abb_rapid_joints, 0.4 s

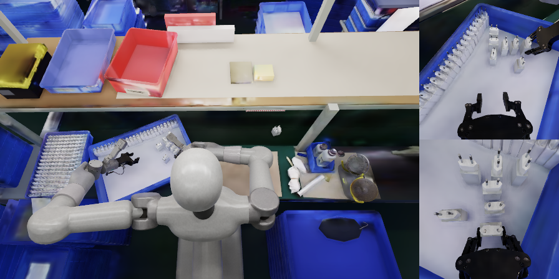R joints 64 5 -94 -82 95 38 -37, 412 183 46, 36 44 -82, 78 -62 0, 36. L joints -24 111 64 -106 -75 -3 -29, 345 416 154, 57 -41 -71, -58 -81 0, 42. Camera -155 -43 1313, 46 2 -89, 0 -100 -2
T_ROB_R: MoveAbsJ [64.0,4.6,-93.8,-81.9,95.0,37.8,-37.0], vmax, fine, tool0;
T_ROB_R: g_MoveTo 35.9;
T_ROB_L: MoveAbsJ [-24.1,111.1,64.2,-106.5,-74.8,-3.4,-29.3], vmax, fine, tool0;
T_ROB_L: g_MoveTo 41.6;

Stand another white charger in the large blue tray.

T_ROB_R: MoveAbsJ [61.6,3.9,-93.7,-79.6,91.7,37.3,-35.2], vmax, fine, tool0;
T_ROB_R: g_MoveTo 0.0;
T_ROB_L: g_MoveTo 42.1;
